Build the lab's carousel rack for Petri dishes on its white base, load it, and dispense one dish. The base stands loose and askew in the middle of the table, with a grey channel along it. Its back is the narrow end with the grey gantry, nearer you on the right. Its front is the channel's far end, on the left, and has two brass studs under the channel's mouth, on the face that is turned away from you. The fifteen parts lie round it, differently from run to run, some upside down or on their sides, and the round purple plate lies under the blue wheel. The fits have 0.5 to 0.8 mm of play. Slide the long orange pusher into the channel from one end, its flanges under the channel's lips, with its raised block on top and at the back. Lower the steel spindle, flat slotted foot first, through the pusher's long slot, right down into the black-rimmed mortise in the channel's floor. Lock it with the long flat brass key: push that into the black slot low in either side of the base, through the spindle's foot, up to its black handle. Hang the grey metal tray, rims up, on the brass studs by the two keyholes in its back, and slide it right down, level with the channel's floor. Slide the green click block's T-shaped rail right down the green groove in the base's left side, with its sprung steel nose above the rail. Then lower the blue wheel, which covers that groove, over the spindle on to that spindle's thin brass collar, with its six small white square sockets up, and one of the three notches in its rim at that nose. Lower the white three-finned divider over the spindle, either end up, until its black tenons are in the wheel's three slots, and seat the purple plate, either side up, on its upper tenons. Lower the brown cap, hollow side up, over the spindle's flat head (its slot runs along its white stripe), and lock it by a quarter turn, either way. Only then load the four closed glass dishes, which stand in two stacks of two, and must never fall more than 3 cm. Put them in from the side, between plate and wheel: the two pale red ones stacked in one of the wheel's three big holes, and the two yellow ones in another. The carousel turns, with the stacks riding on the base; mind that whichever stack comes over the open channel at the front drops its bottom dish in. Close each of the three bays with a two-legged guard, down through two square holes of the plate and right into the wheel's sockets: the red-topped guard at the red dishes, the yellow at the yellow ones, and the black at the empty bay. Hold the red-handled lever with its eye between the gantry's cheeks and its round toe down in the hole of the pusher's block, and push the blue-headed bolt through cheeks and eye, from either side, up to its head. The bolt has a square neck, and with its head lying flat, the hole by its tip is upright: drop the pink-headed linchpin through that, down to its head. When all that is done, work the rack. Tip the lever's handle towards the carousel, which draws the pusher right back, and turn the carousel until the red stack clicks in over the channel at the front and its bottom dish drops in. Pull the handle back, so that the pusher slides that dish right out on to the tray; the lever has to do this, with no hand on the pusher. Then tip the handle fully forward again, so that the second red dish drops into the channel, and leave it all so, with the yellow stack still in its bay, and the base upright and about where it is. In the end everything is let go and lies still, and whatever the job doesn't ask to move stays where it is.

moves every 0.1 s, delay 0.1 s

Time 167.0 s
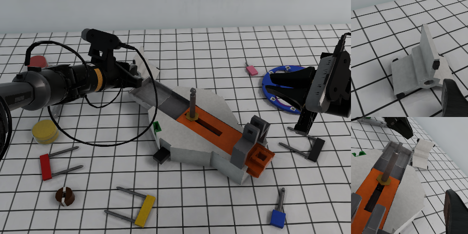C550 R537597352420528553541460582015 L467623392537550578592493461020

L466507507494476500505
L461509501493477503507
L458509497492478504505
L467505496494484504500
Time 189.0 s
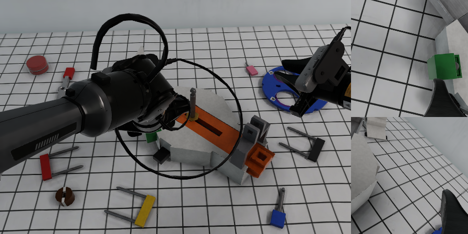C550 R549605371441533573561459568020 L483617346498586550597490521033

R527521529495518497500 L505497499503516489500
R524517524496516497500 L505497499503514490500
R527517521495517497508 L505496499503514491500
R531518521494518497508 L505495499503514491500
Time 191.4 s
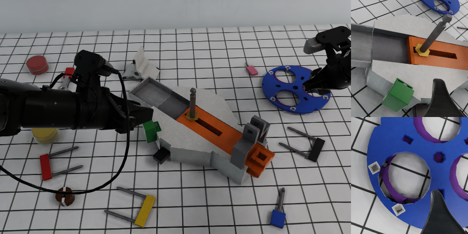C550 R574629381481586547592499538037 L482603343575550543563466430033

L498485499510505495500
L498485499510504495500
R500498501 L498485500510504496500
R500498501 L498485501509502496500
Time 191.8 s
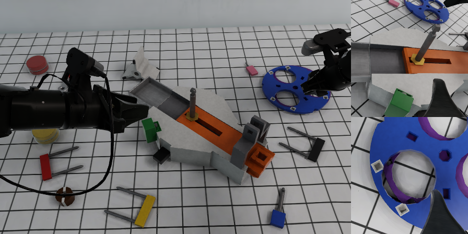C550 R574629381481586546592500539037 L481601343578544544559470425033

L498486502508501496500
L498486503508500497500
L500488502506500497500
L501490501504501497500
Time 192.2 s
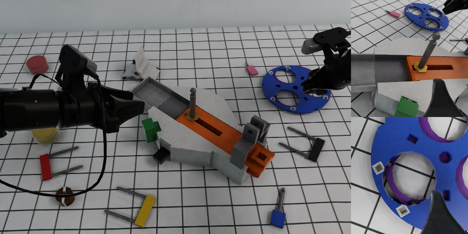C550 R574629381480586546592500539037 L479599344579540547558475423033

L502492499502501498500
L502493499
L502494499
L502494499
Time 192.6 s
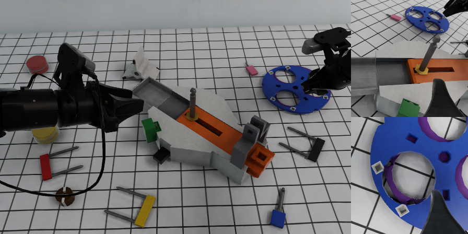C550 R574629381480586546592500539037 L479598344579539547558475423033

L502494499
L501495500
L501497501
L500498501
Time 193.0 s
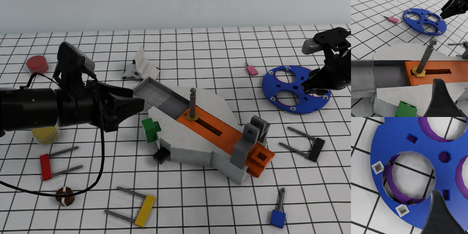C550 R574629381480586546592500539037 L480597343580538547557475422033

hold
hold
R499508505
R498515510
R498515509
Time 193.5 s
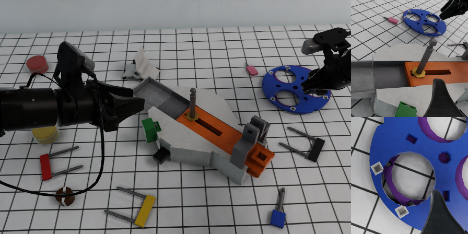C550 R574631382480587546592501539037 L480597343580538547557475422033

R497514510
R496511511
R495508512
R495508510
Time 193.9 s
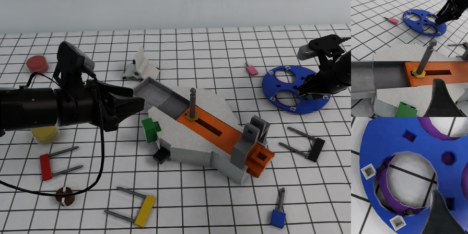C550 R574636384480587544592501538037 L480597343580538547557475422033

R495506509
R495505509
R494504508
R494504508
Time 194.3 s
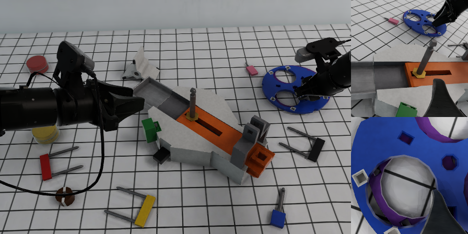C550 R574639386480587544592501538037 L480597344580538547557475422033

R494504507
R495503506
R496501505
R496500505
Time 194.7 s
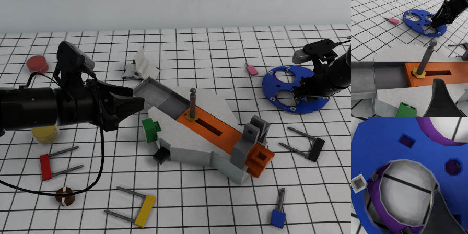C550 R573640387480587545592501538037 L480597344580538547557475422033

R496500504
R496500503
R496499503
R496499503
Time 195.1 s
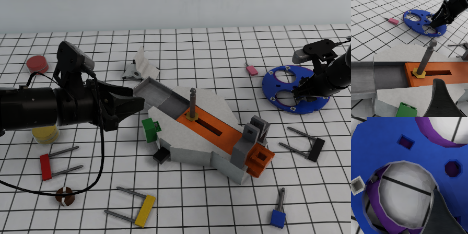C550 R573640387480587545592501538037 L480597344580538547557475422033

R496499502502500500463
R497499502501500500463
R498500500500500500477
R500500499500500500477
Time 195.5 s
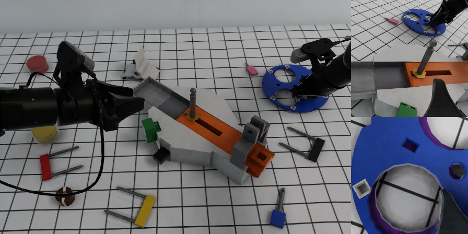C550 R572640388480586546592500539024 L480597344580538547557475422033

R500500499500500500477
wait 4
R500490499
R500480499
R490465496501498500490
R481450495503496499490
R469441493506493499490
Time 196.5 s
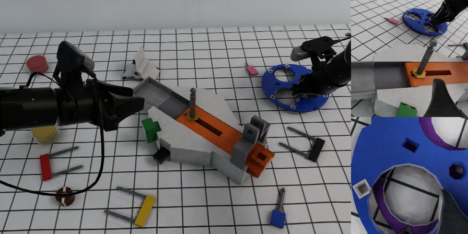C550 R570634386479586546592501539024 L480597344580538547557475422033

R462440490508491499490
R458444485508490499490
R456449481507490500490
R455454478505490500490
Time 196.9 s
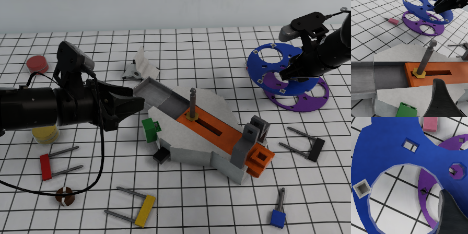C550 R556617382474582551587498549024 L480597344580538547557475422033

R454456476505490500490
R458464477503490499490
R462470478502491499490
R466475480501492499490
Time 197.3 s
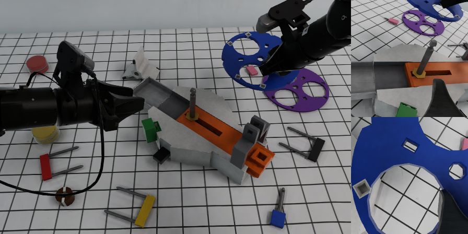C550 R540606374467580550581497559024 L480597344580538547557475422033

R466478481500492499490
R465479481499492499490
R465480482499492499490
R463482481498492498490
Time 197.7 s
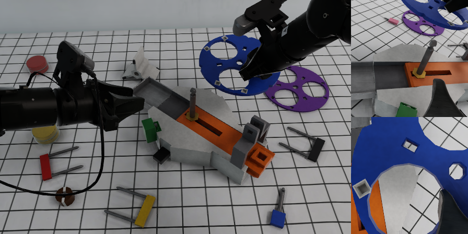C550 R528603367463582544575498566024 L480597344580538547557475422033

R463485481498492497490
R466488483497492497490
R478494489498495498490
R484500491497496497490
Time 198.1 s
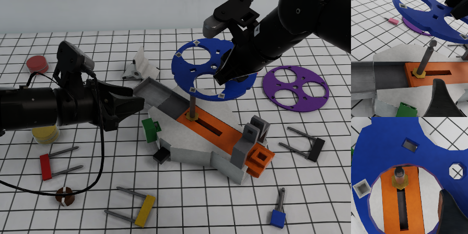C550 R516599361460584538569499573024 L480597344580538547557475422033

R486503493498497497490
R487503493498497497490
R487502493499497498490
R490500495499497498490
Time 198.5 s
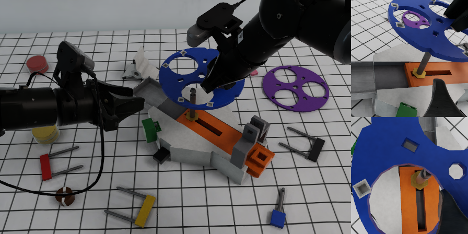C550 R511602357461586534566501575024 L480597344580538547557475422033

R494500498
R498501500
R499503501
R499505501500500498490
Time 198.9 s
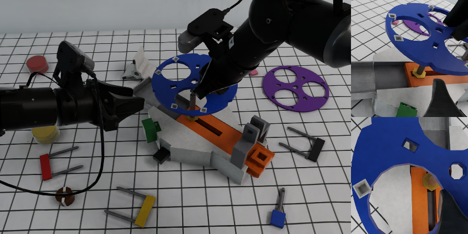C550 R509603356461586532565501576024 L480597344580538547557475422033

R499506501
R499504502
R500500503
R501498504
